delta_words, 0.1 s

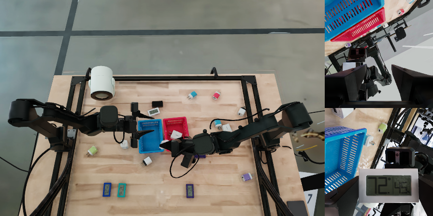R 4 877 241, -93 35 15, -38 -85 -36, 57. L -54 869 325, 97 22 9, 3 -47 88, 47. Camera 1031, -1 91 42, 100 1 0

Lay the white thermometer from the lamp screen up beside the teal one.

R left 3 down 5 near 11 tipnear 6 cw 4 tipright 1 close 14 L left 1 down 6 away 12 tipnear 4 ccw 6 tipleft 2 open 1
